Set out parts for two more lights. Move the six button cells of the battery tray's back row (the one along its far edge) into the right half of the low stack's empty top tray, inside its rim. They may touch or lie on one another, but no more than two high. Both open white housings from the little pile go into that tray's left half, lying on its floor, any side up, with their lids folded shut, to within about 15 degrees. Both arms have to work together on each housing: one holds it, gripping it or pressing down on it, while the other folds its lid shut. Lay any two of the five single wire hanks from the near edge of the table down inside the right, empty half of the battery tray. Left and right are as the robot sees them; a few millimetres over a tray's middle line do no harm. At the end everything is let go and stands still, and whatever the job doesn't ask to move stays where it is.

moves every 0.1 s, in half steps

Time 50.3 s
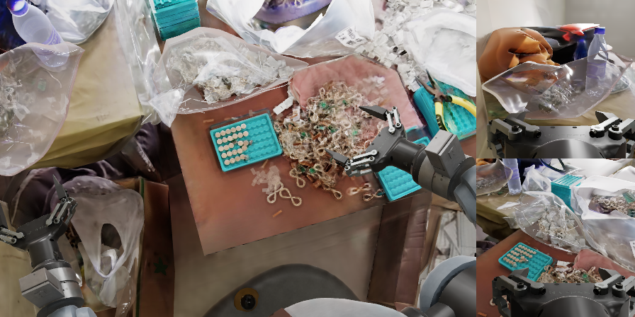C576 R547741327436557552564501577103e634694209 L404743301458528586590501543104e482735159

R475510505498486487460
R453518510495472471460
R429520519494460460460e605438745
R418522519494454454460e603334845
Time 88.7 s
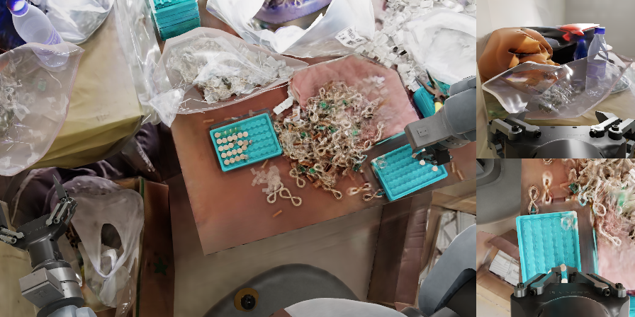C576 R594774320499600499469500595009e608609312 L404743301458528586590501543104e482735159

R503500505
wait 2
R501500503502500501514
R499500502500500500505
R501478498
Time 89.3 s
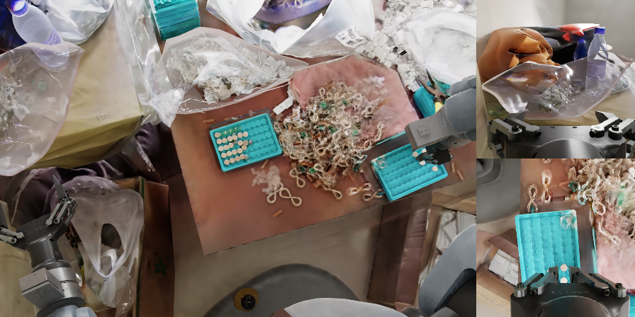C576 R594773321499600500469500595015e608608312 L404743301458528586590501543104e482735159

R499454502
R470432503
R440422503
R407436507
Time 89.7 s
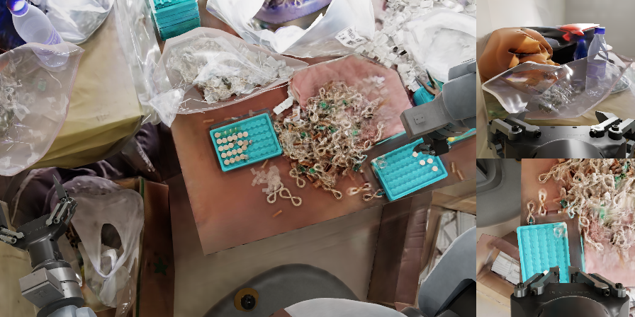C576 R586760322500600499469500595014e602598307 L404743301458528586590501543104e482735159

R387458509
R375478508e494510511
R375488508e491524527
R374496507
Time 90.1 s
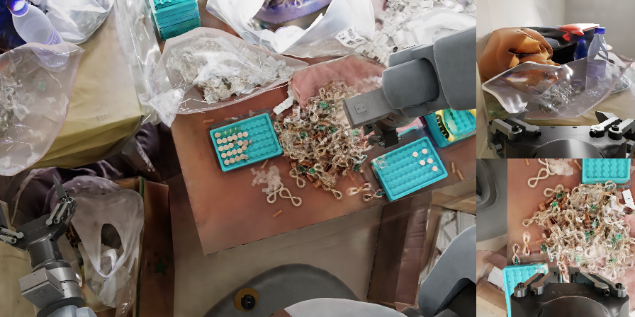C576 R562755324499600500469500595014e598599310 L404743301458528586590501543104e482735159

R376498512
R379500515
R379502515
R379502515
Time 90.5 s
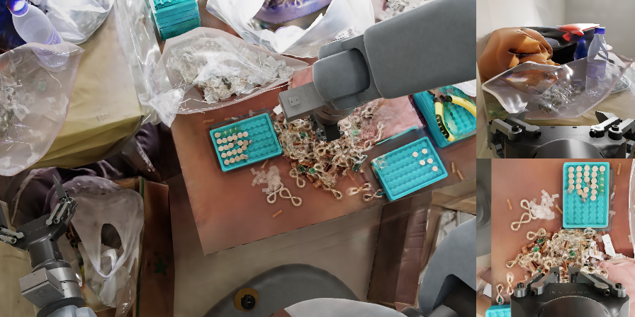C576 R537755327499600499469501595014e584603318 L404743301458528586590501543104e482735159

R377502516e383504523
R376506518e374502513
R377508521
R382518518
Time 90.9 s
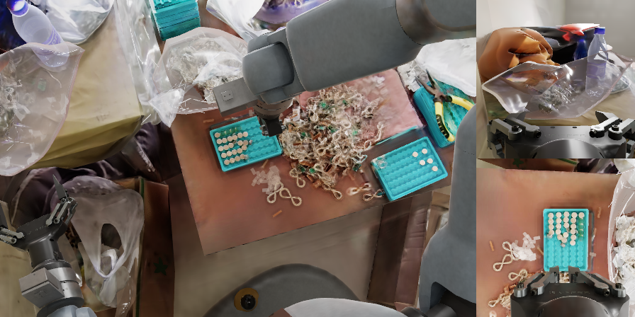C576 R512757329499600499469500595014e562606321 L404743301458528586590501543104e482735159

R381528518e386532502
R400554516e389546504
R417572515
R461572508
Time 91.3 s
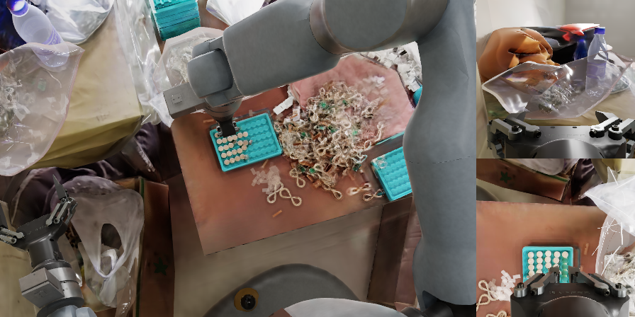C576 R494768332499600499469500595014e543616323 L404743301458528586590501543104e482735159

R486560504
R499532502
R500510500
hold
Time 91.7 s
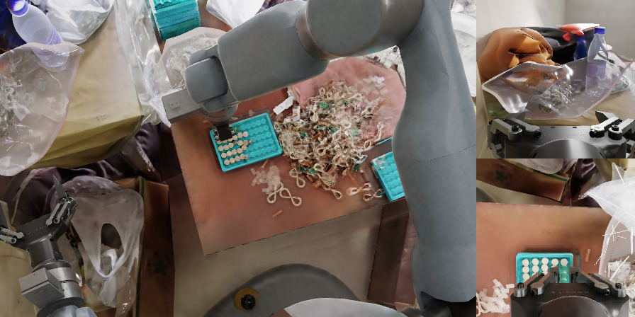C576 R493773332499600499469500595014e540621324 L404743301458528586590501543104e482735159

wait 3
R500504500
R500508500
R498512499
R499512497
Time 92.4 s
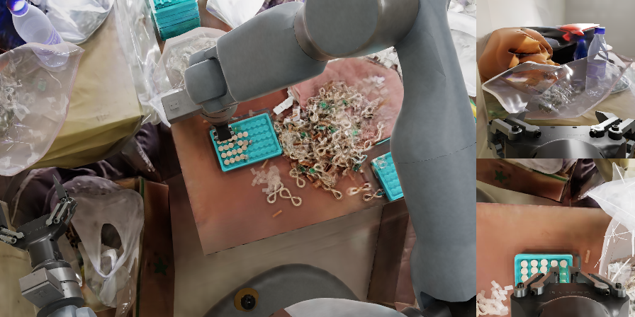C576 R492775332499600500469500595014e540622325 L404743301458528586590501543104e482735159

R494508498
R491504495
R493502496
R497502497
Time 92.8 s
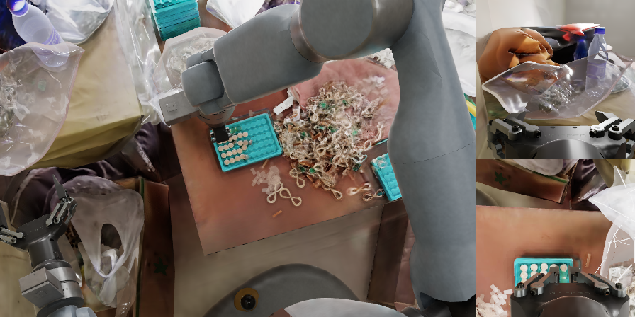C576 R491775332499600500469500595014e539623324 L404743301458528586590501543104e482735159

R498502499500500500486
R500502500500500500486
R501500498500500500491
R501500498500500500491
R501500498500500500491
hold
R501478498
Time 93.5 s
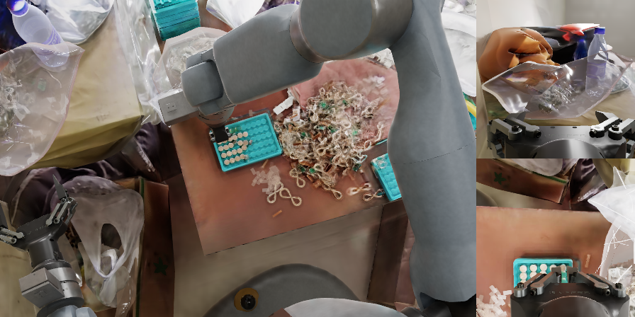C576 R491775331499600500468500595009e540622324 L404743301458528586590501543104e482735159

R501454498
R522426497
R549412491
R587430484
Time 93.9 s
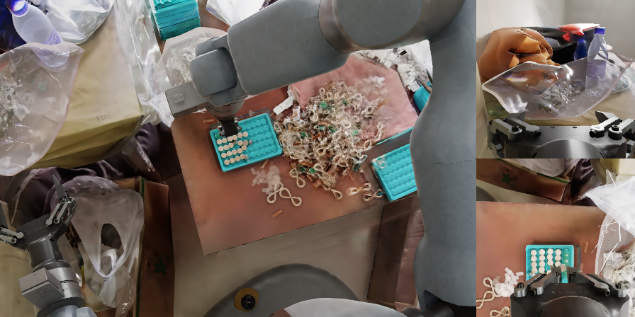C576 R497761331498600500469499595009e548611322 L404743301458528586590501543104e482735159

R609452477
R624476469e571444477
R624486469e565452475
R630494471
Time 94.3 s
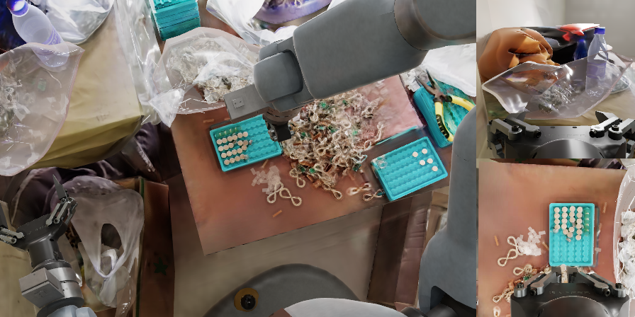C576 R522756327499600500468499595009e563600318 L404743301458528586590501543104e482735159

R626496470
R624498467
R624498469
R624500469
